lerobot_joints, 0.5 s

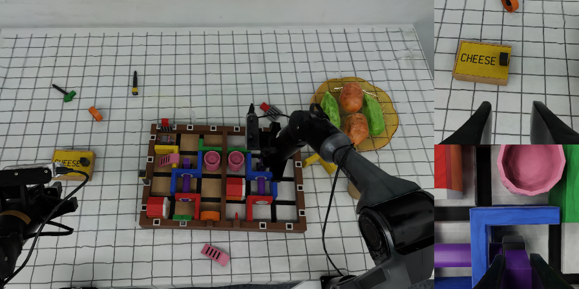R joints 18 101 -64 18 50 -80, 311 -144 79, 5 26 -96, 100 -7 4, 15. L joints 5 40 -42 -3 53 2, 206 301 235, 68 3 -74, 4 -100 0, 24. Camera 0 -2 866, 42 -3 -91, -4 -100 2
{"right_j1.pos": 18.0, "right_j2.pos": 100.6, "right_j3.pos": -63.6, "right_j4.pos": 18.3, "right_j5.pos": 50.3, "right_j6.pos": -79.9, "right_grip.pos": 14, "left_j1.pos": 4.7, "left_j2.pos": 39.6, "left_j3.pos": -42.0, "left_j4.pos": -3.3, "left_j5.pos": 53.3, "left_j6.pos": 2.3, "left_grip.pos": 24}

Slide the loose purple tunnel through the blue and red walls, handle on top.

{"right_j1.pos": 18.5, "right_j2.pos": 100.5, "right_j3.pos": -63.1, "right_j4.pos": 18.0, "right_j5.pos": 51.2, "right_j6.pos": -78.8, "right_grip.pos": 0, "left_j1.pos": 4.7, "left_j2.pos": 39.6, "left_j3.pos": -42.0, "left_j4.pos": -3.3, "left_j5.pos": 53.3, "left_j6.pos": 2.3, "left_grip.pos": 23}
